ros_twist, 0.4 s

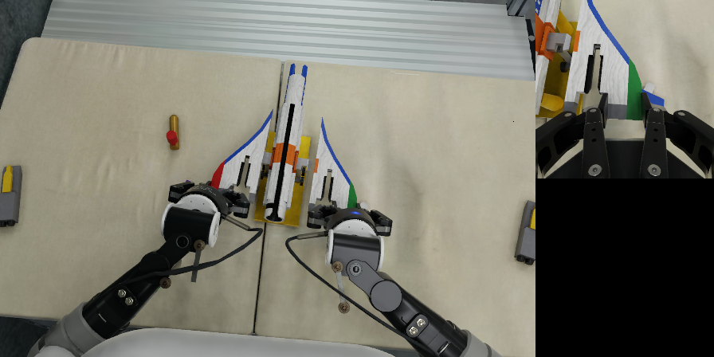R 416 -143 109, 60 -3 -80, -4 -100 1, 39. L 436 88 109, 59 -7 -80, 15 99 3, 39. Camera 98 -28 962, 39 3 -92, 8 -100 0

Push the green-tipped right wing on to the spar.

right_twist: {linear: {x: 0.006, y: 0.039, z: 0.003}, angular: {x: -0.01, y: -0.01, z: 0.00}}
right_gripper: {position: 0.000}
left_twist: {linear: {x: 0.000, y: 0.000, z: 0.000}, angular: {x: 0.00, y: 0.00, z: 0.00}}
left_gripper: {position: 0.000}
